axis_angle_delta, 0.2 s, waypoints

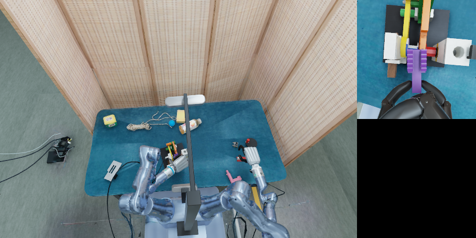R 318 -365 193, 36 71 -60, 85 0 52, 27, tips -31 99 111, -51 119 133, -52 87 95, -55 85 65, -70 83 53. L 314 21 115, 28 9 -96, 32 -95 0, 13, tips 19 102 110, 43 110 135, 38 76 82, 48 74 63, 62 70 51. Camera -181 36 1406, 54 -2 -84, -6 -100 -1

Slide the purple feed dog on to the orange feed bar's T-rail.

right position: 0.0 0.0 0.0; rotation: -0.81 -0.51 0.30 0.4; gripper: 3.1; thumb: 0.1 0.1 -0.2; index: 0.0 0.0 0.0
left position: -0.9 -0.6 -0.9; rotation: -0.32 -0.56 -0.77 0.6; gripper: 0.0; thumb: 0.0 0.0 0.0; index: 0.0 -0.1 0.0; little: 0.0 0.0 0.0
